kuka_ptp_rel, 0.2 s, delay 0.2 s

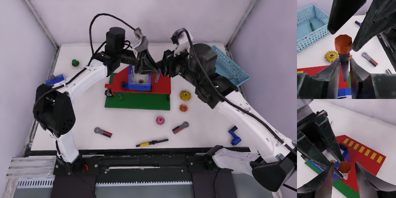R joints 33 71 70 -14 -2 5, 337 -80 337, 80 55 -25, 55 -83 -9, 35. L joints -28 111 92 -1 72 15, 342 -61 281, -20 -97 -9, -98 20 5, 14. Camera -89 -10 837, 47 -2 -88, -2 -100 1

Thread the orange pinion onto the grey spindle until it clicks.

R: PTP_REL {A1 0.00, A2 -0.02, A3 -0.11, A4 -0.27, A5 0.07, A6 -0.31}
R: GRIP(0.0)
L: GRIP(0.0)
